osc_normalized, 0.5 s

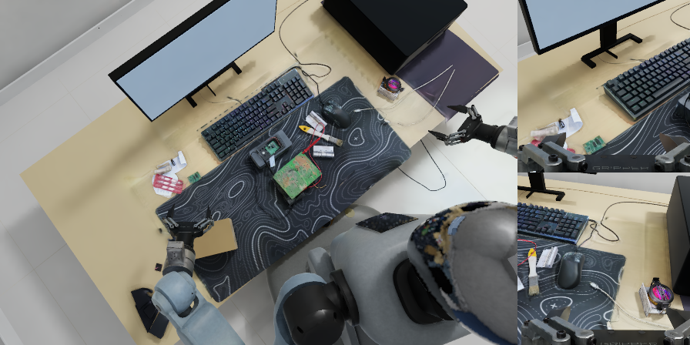R 316 -404 225, 68 39 -62, 51 -86 3, 102. L 319 414 225, 73 -25 -64, -36 -93 -4, 101. Camera 165 255 1277, 17 -6 -98, -34 -94 0

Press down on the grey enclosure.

[0.310, 0.762, -0.177, -0.150, 0.083, 0.623, -0.33, 0.307, -0.731, -0.145, 0.305, 0.381, -0.176, -0.08]
